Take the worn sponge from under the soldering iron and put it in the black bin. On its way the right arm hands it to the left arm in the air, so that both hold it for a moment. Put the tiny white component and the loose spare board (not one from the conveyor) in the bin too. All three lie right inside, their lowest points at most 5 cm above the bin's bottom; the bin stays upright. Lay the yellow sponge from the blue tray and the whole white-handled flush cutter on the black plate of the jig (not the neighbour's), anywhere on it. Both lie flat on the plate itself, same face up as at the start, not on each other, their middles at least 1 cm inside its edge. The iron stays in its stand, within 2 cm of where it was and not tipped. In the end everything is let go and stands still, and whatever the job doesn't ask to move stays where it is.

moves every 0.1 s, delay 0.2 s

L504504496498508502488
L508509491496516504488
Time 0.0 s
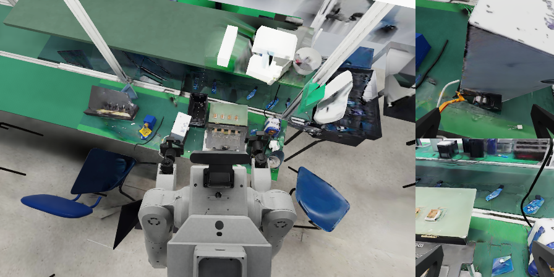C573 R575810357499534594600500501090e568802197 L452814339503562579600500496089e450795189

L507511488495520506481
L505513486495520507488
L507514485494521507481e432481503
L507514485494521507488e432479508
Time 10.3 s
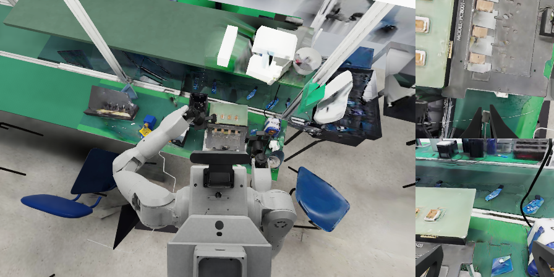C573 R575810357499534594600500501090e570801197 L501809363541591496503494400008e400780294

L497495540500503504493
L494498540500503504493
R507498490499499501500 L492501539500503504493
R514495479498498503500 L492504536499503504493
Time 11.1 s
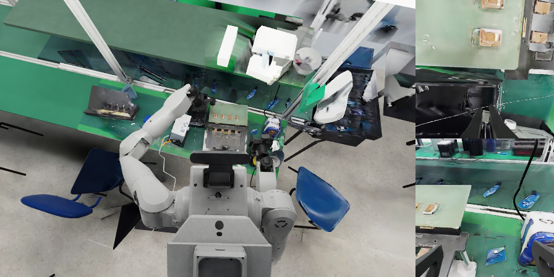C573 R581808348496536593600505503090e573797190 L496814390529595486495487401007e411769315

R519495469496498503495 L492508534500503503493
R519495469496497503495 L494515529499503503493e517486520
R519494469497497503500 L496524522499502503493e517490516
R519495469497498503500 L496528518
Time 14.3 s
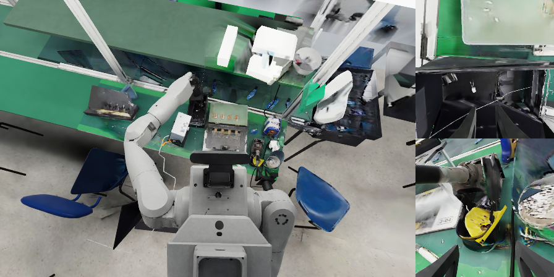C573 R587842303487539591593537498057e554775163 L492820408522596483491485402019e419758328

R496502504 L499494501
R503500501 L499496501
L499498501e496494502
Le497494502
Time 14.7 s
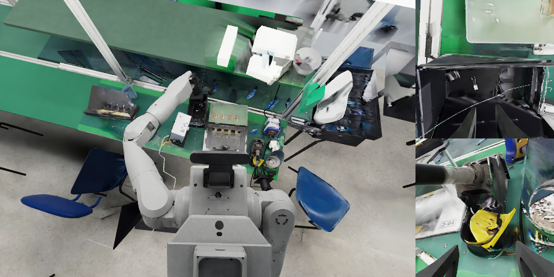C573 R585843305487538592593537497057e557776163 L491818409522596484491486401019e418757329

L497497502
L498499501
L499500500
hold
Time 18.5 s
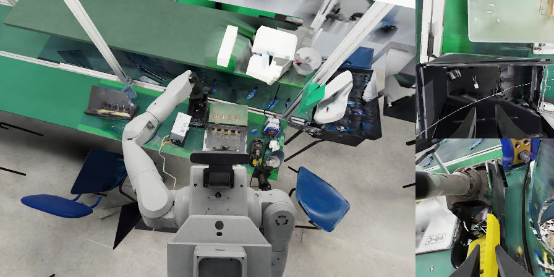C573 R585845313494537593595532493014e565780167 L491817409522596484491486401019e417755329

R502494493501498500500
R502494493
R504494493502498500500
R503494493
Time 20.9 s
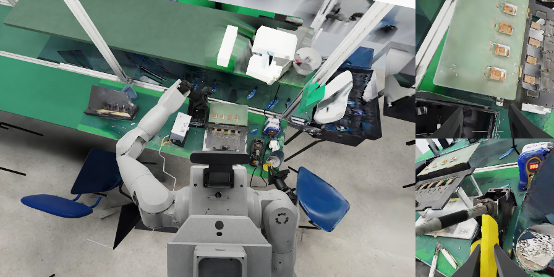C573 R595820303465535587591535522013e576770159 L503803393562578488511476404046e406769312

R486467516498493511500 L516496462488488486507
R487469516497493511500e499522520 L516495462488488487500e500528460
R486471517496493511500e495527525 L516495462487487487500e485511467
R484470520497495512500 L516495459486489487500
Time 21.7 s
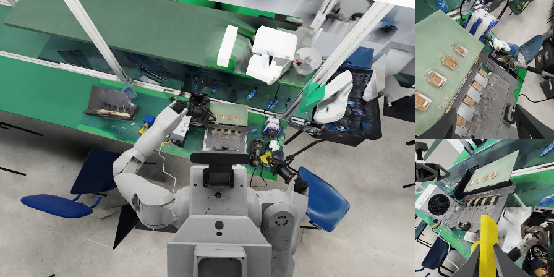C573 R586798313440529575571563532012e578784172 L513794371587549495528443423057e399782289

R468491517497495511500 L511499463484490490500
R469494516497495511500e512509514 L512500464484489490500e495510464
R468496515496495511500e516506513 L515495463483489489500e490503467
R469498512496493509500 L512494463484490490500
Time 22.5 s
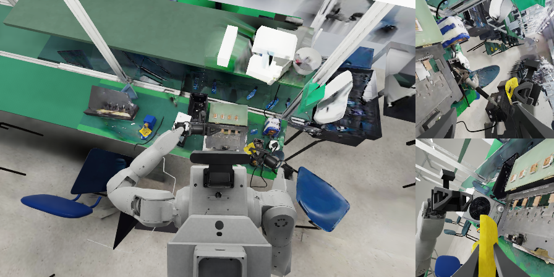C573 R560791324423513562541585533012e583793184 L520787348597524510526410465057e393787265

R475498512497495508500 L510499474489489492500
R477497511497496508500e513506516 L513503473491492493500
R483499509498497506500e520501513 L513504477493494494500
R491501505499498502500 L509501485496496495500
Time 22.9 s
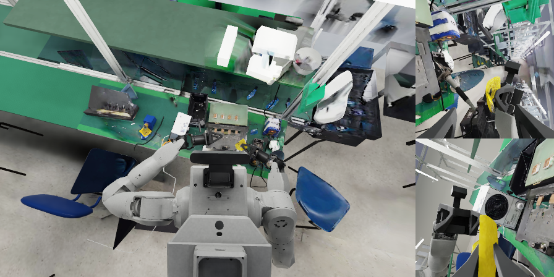C573 R549790329417505556527591531012e589795191 L523787337596517520520403484057e389786254

R499502503 L507501489497496496500
R499500501e529491503 L507501491497496497500
Re538488503 L507500491498497497500
R500503498e542486504 L506500492498497497500
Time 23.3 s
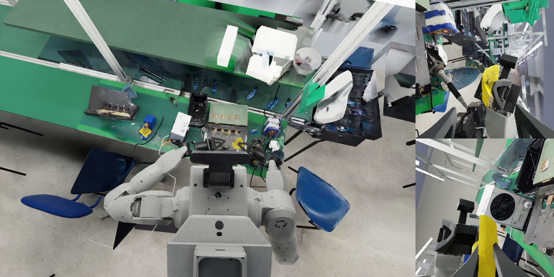C573 R546789331416503554523593530012e594795193 L526788331596513525516402492057e391788247

R502504499 L505501493498497498500
R500503499 L506501492498498498500
R498501500e532487505 L506500492499498498500
Re544482508 L504500495499498498500e508505488
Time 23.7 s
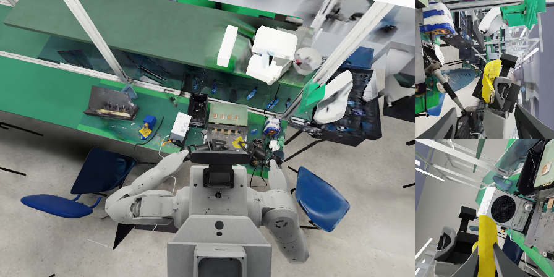C573 R546789332416503554523592531011e605792195 L528789328595511528513401495057e393789243

R502502499e538484507 L503499497e506504491
R504503500 L503499497
hold
R497500500
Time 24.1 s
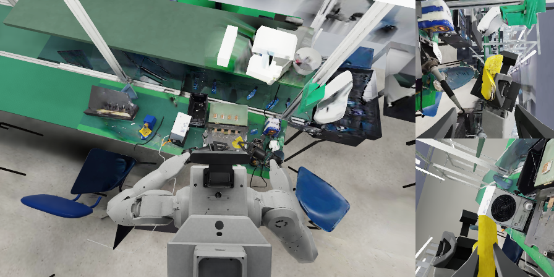C573 R546789332416503554523592531011e613789196 L529789326595510529511401497057e394790240

hold
hold
hold
hold
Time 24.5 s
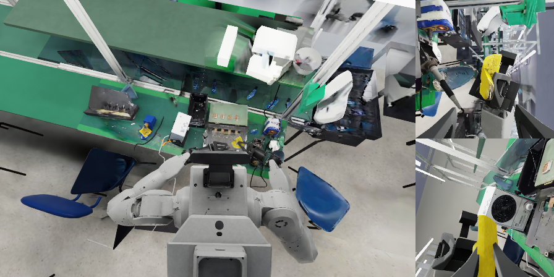C573 R546789332416503554523592531011e613789196 L529789326595510529511401497057e395790240

hold
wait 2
L507499507502494499500
L515498514503489498500
L521497516503487496500
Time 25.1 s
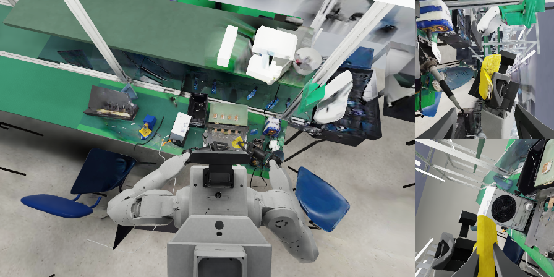C573 R546789332416503554523592531011e614788196 L530789327595510531512401496057e396791240

L523499513503489496500
L514502509501493498500
L511502508500496499500
L511502507
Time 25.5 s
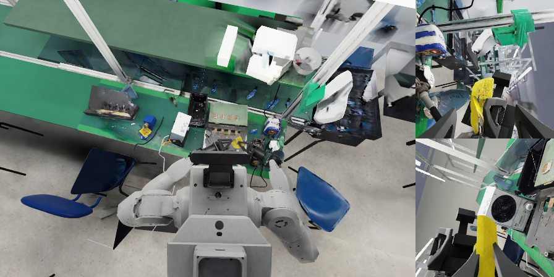C573 R546789332416503554523592531011e614788196 L537787332589504545508401492057e406798237

L511502509500498500500
L507502507e513506500
L507499504e512506500
L507502503
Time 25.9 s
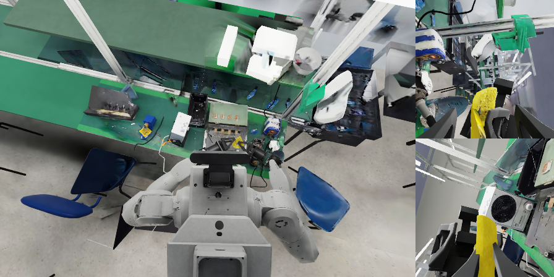C573 R546789332416503554523592531011e614788196 L541787335587503548508401492057e412801237

L507504504
L507504505
L507502505
L507501503
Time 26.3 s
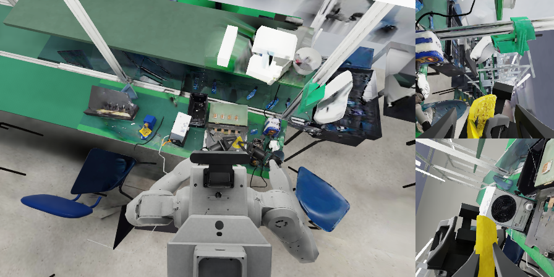C573 R546789332416503554523592531011e614788196 L543787337587503549507401492057e415802238

L504502502500500500495
R500500500500500500506 L502502501500500500495
L500503500500500500492
L500503500500500500492
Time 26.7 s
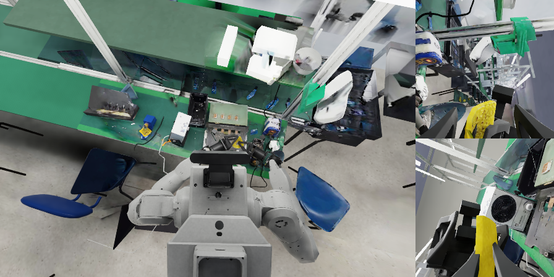C573 R546789332416503554523592531011e614788196 L544787338587503549507401492052e417803239

L500502500499500500492
L500502500499500501492
L500501500500500500492
L500500500500500500492
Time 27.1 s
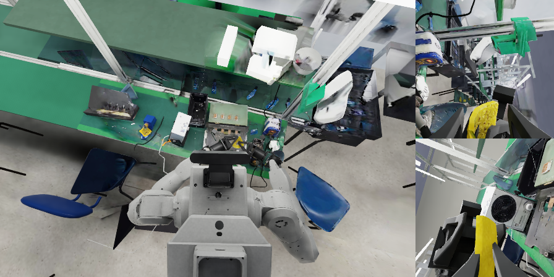C573 R546789332416503554523592531010e614788196 L544788338587503549508401492040e417803239

L500500500500500500492
L500500500500500500492
L500500500500500500492
L500500500500500500492
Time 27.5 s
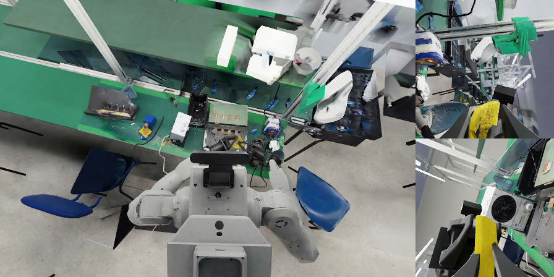C573 R546789332416503554523592531010e614788196 L545788338587503549508401492028e417803239

L500499500500500500492
L500499500500500500492
L500499500500500500492
L500499500500500500494
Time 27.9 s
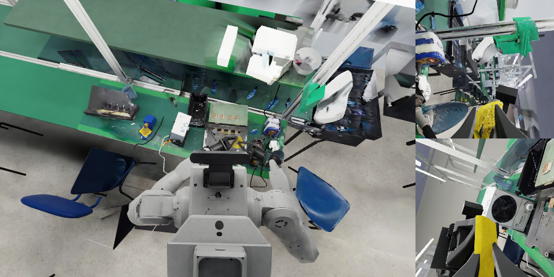C573 R546789332416502554522592531010e614788196 L545788338587504549508401493016e417803239

L500500500500500500495
L500500500500500500495
L500500500500500500495
L500500500500500500506
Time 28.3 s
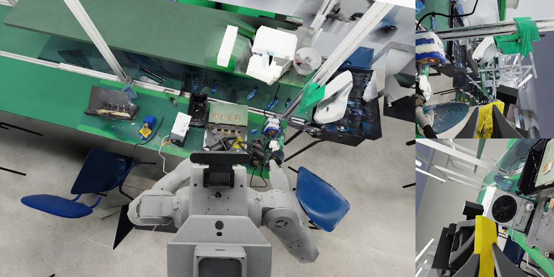C573 R546789332416502554522592531010e614788196 L545789338587504549509401493013e417803239

hold
hold
hold
R501500500500500500540
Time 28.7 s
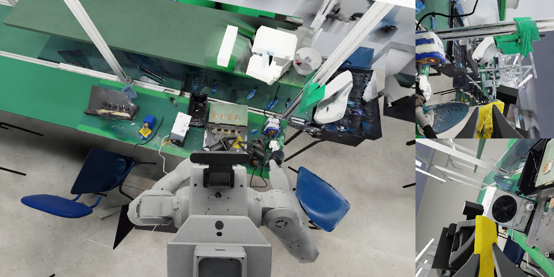C573 R546789332416502554522592531010e614788196 L545789338587504549509401493013e417803239

R501500500500500500540
R500500500500500500535
R500499500500500500515
R500499500500500500506
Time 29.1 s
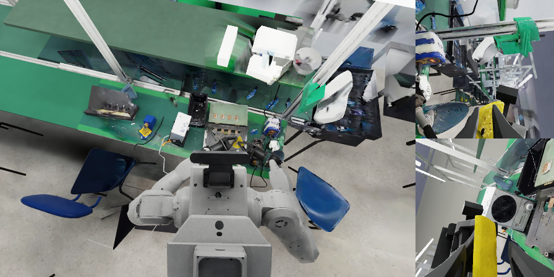C573 R546789332416503554523592531047e614788196 L544789338587504549509401493013e417803239

hold
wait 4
R512500493501501496500 L494497496504506505500
R523500486502502492500 L489495493507511509500
R529503489502505486500e530469482 L486493495509514512500
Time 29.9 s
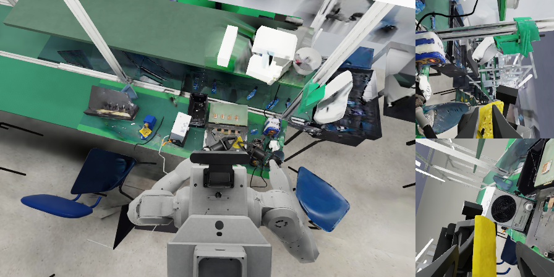C573 R546789332416503554524592530058e615787195 L545788337587504548509401492012e416803240

R525504494502507484500e527471486 L484498500509513513500
R521506504502507482500 L488499502509514513500
R518505512502508482500 L489499503509514513500
R514504517502508482500 L489500506509513512500
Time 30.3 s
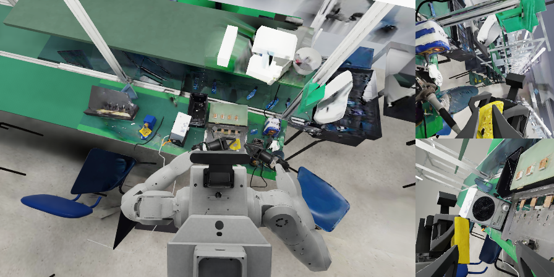C573 R558791329423518561544585529058e622779190 L541786335594512532520404478012e407799250

R514501519503508482500 L490502506509513512500e487487532
R515501521504509483500 L490504506508514513500
R514501520504508483500 L489503509509514513500
R513502520503508482500 L487502515509513512500
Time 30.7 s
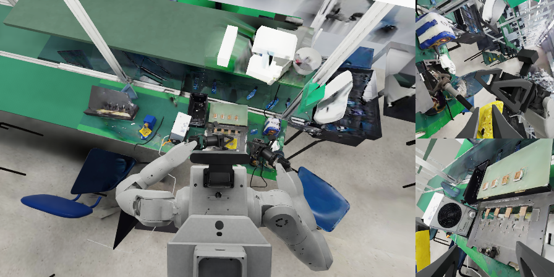C573 R565795335439536570568570523058e623779191 L538785335596525515529412462012e401793262

R513502520502508482500 L486502519509513512500e480469548
R514503522502508483500 L483505525509513513500e479463553
R514505523501508483500 L479506531510515514500e481459556
R514510525498507482500 L474506541512517516500e485456559
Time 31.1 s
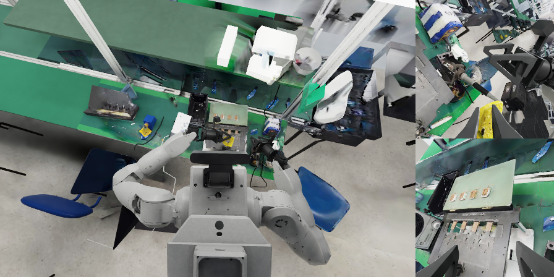C573 R571798342460548578586549514058e624782197 L535786339593537502532421448012e398787276

R514512526497506482500 L471506546513518518500e486449564
R515515529495505483500e511510544 L469506549513519519500e485438569
R514518529492505485500e513508548 L467507551514521520500e485426573
R511521528489503488500 L463509555515523522500e487415577
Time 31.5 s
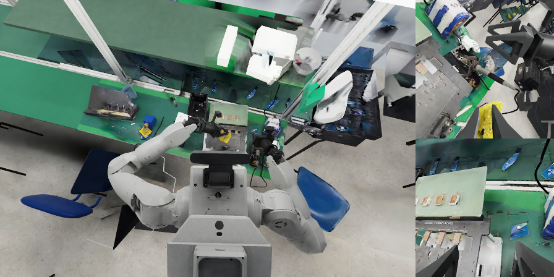C573 R577803351481560578597526504058e624787208 L531788345588547493532431436012e394777290

R510522529488503490500 L459509562516524524500e490405580
R507525528486502493500e501509551 L454510568518526526500e494400581
R501514518492501497500e512497537 L456508563515522523500e494405572
R505514519491501495500e512496538 L451510568516524525500e499400572
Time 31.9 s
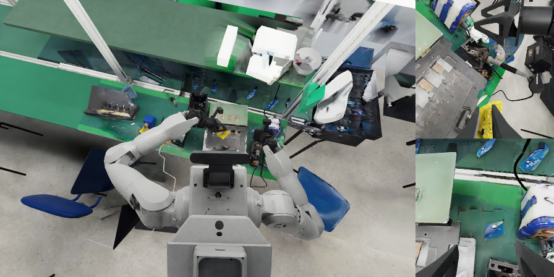C573 R581815360496576565599509495058e626791226 L529790352581557485528440425012e393766303

R512507516495502495500 L453508562514520523500e499406563
R502505508497500499500 L456505556513517520500e498411555
R500512509495501499500e511492522 L453506561514519521500e503411555
R501526512490501497500e510493533 L450509565515520523500e509413553
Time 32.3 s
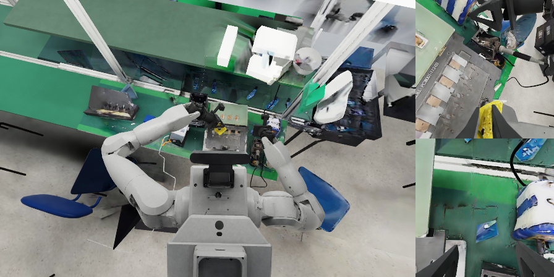C573 R584819365501581559600503493058e629791237 L526793357574564481525447419012e393756311

R503518513493500497500 L455506559513517520500e508424545
R512512517496502498500 L453507564514518520500e513429543
R503523511494501501500e510491521 L453509565514519520500e517437540
R499535506492500502500e513488522 L454511566514519519500e521447537
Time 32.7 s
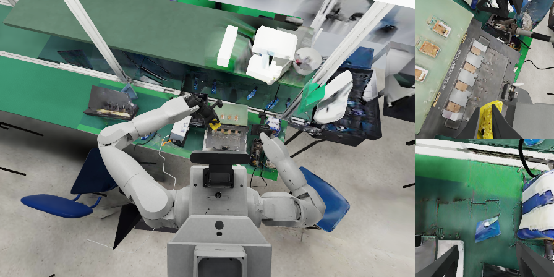C573 R584826368503586551600501492058e631790244 L519796366564574478522455413012e393743320

R504533506494500501500 L456512566513517518500e523459532
R511512510 L460512562512515516500e523472526
R503504505e514487513 L470510555510511513500e522486520
R497499501e520481514 L482508539506508508500
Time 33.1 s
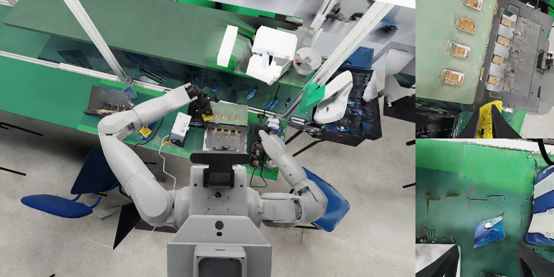C573 R584839369501591542600503492058e634787250 L506802382546586478511470405011e398731328

R503495503 L487513527504508506500
R509492508 L485516526505509507500e516510507
R502496504e512486511 L484514529505508506500e516516505
R497501498e516483512 L488522524504506504500
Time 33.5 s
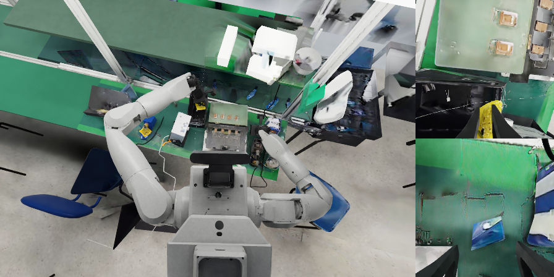C573 R584840370501591542600503492058e638783254 L497806397531593481501480402011e405728334

R501500499 L487534517502505505500
R510494507 L493537509501504504500e516528500
Re512486511 L497537505500502502500e515535496
R497504496e513483511 L501543499
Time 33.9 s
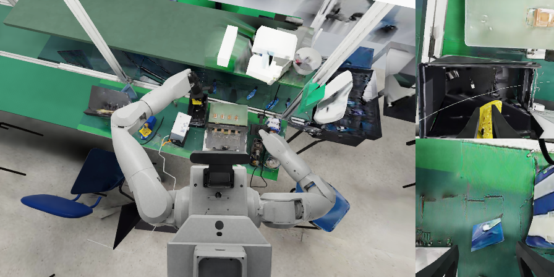C573 R584839370501591542600503492058e641780256 L491813408523596486494487401011e411732336

R502500498 L500547494
R505496504 L500545494
L501539498e514530493
R497504496e509488509 L501537499e515530492
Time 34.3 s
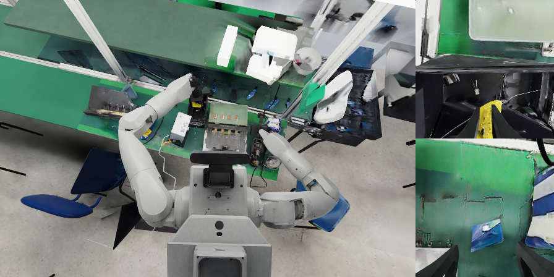C573 R584839370501591542600503492058e644776258 L491828408522596485493486401011e416743335

R498502498e510486510 L502539496
R503497502 L501529493499501500533
R503494506 L502514495499500500533
R499502498 L501503498500500500521
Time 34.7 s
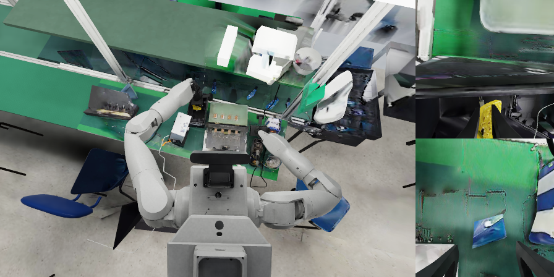C573 R584839370501591542600503492058e646774260 L491842409522596485493486401023e421751333

R497505495 L501498502
R499504496
hold
hold
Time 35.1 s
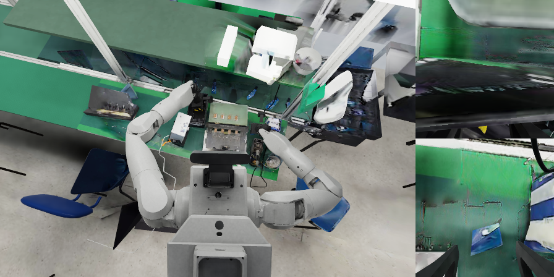C573 R584839371501590543600503492058e646773261 L491843408522596484492486401043e421753332

hold
hold
L500488500
L500476499
L501466501
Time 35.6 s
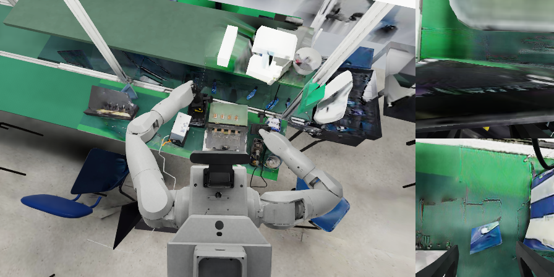C573 R584839371501590543600503492058e646773261 L491843408522596485492486401043e421752332

L497463504
Re505492506 L494476504e491494499
Re506491507 L495481501e493496498
R502497503 L498484497
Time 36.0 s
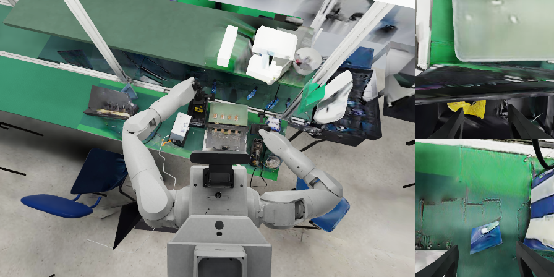C573 R584840370501591542600503492058e647772261 L494831408522596485491487401043e418748333

R502495506 L499485494
L498488499
R498503497 L497488501
R499502498e504493505 L497489500
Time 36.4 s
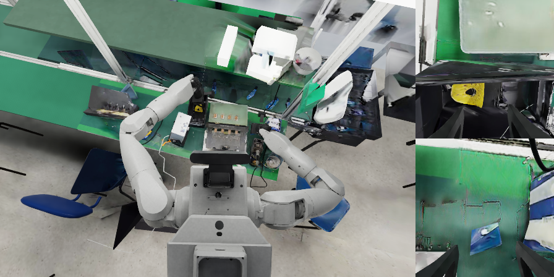C573 R584838371501590543600503491058e648770262 L493825407522596485491487401043e416747333

Re505492506 L498490499
R502497503 L498491500
R502496504 L499491500
L499491500
